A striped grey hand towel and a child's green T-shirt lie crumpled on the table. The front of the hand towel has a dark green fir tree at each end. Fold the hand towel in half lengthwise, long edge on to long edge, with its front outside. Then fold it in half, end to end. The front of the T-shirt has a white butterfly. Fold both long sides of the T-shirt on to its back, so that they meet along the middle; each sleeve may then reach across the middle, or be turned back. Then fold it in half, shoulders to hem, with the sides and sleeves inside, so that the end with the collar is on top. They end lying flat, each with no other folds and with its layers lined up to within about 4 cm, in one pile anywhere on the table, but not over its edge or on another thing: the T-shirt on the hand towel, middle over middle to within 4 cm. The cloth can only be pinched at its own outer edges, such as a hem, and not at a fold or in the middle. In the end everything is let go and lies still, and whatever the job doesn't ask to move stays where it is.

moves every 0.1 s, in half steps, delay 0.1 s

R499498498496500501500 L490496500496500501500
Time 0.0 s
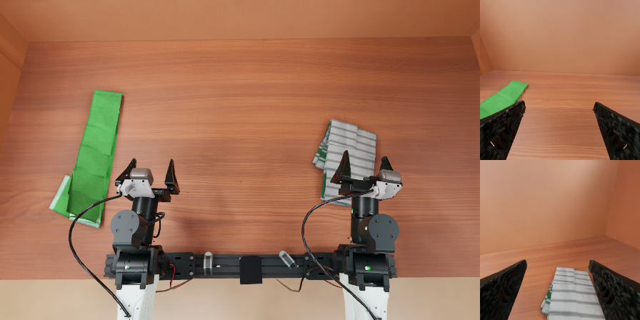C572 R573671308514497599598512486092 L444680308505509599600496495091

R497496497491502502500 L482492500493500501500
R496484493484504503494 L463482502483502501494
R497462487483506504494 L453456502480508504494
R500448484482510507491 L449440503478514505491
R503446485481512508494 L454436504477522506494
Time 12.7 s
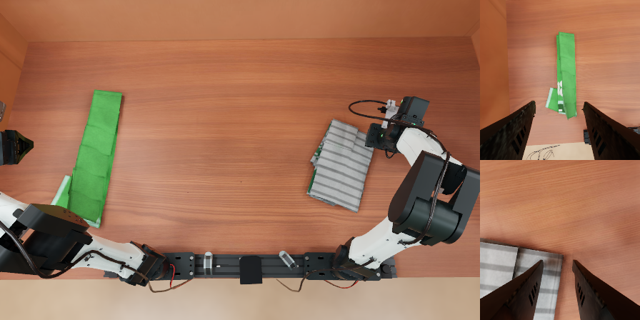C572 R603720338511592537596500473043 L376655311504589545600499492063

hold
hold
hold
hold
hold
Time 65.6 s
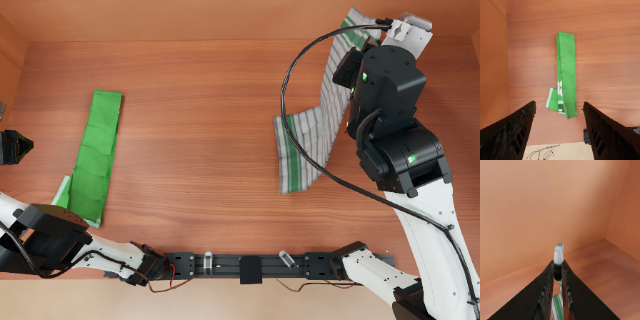C572 R560613338529525592592517466011 L376655311504589545600499492062

R580562491493528504490
R578562491493528504490
R579564489490528503490
R579564489490528503490
R579564489491528505490
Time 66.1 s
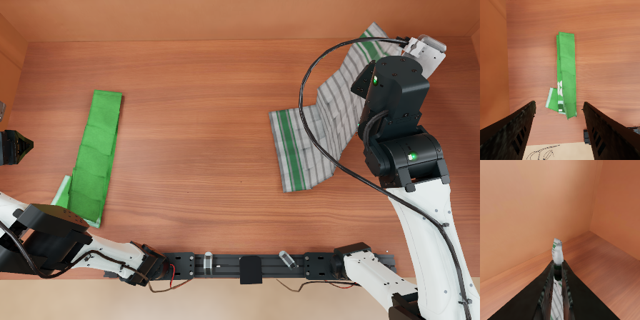C572 R575625338543533584586515450011 L376655311504589545600499492062

R576566489489526506490
R576566489489526506490
R572566490489524506490
R570570491488522507490
R570576494486522509490
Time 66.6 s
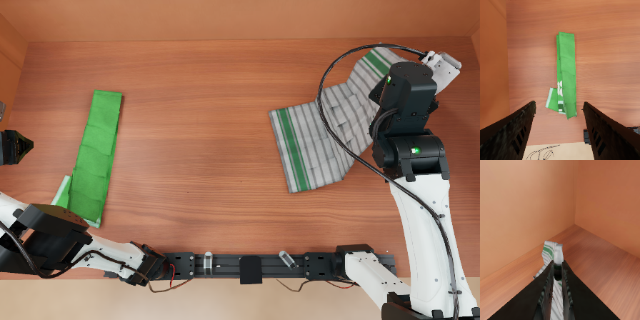C572 R589637336555539574576512436011 L376655311504589545600499492062

R570580497486522509490
R568586498484520508490
R569586495482520510490
R569584495483520511490
R567584497485518513490
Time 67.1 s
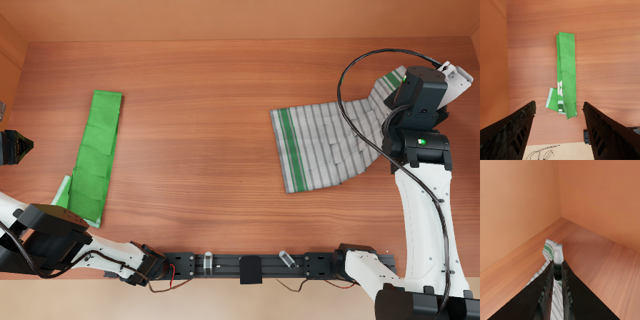C572 R603650335563548561566509425011 L376655311504589545600499492062

R567586494485518513490
R566588492483516514490
R566588492483516514490
R565588494484516516490
R563588492484516516490
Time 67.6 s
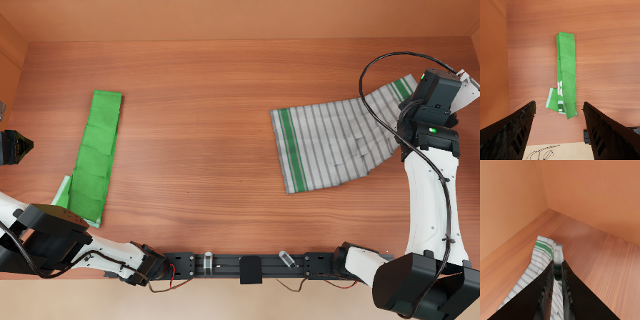C572 R616663334565557549557506418011 L376655311504589545600499492062

R564590489484514516490
R564588489486514517490
R562588488486514517490
R561588489488512517490
R562580490491512518490
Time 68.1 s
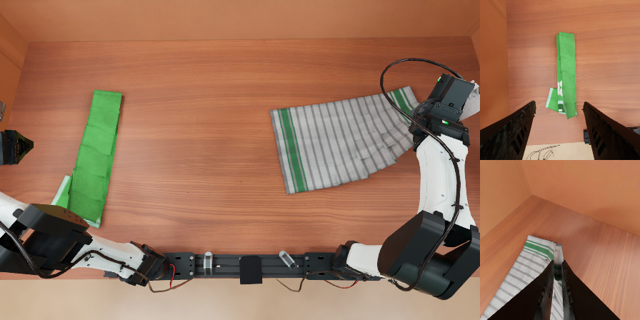C572 R628678333564567538548503413011 L376655311504589545600499492062

R562578490491510518490
R563576492491510518490
R566568498496508517490
R567564499497508515490
R566564498497506515490
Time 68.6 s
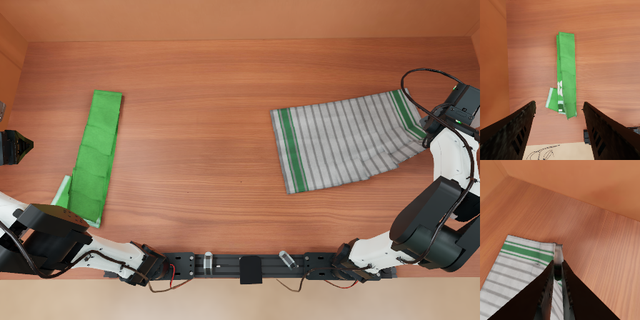C572 R640694331558576529541503409011 L376655311504589545600499492062

R564568496497504515490
R564568496497504515490
R564570496498504517490
R564570496500502516490
R559566496501502514490
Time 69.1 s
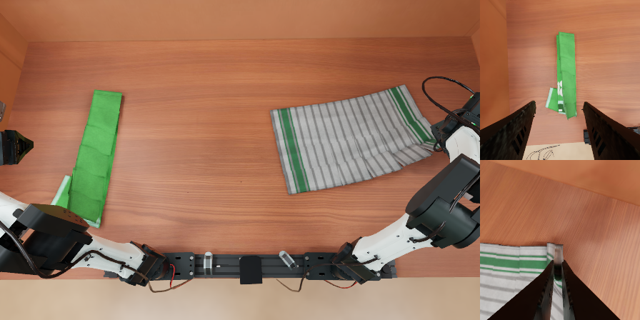C572 R652708330551583525536505407011 L376655311504589545600499493062

R543548496502500512490
R537540498502500509490
R537534501502500509490
R538536500502500509490
R533536493501500507490
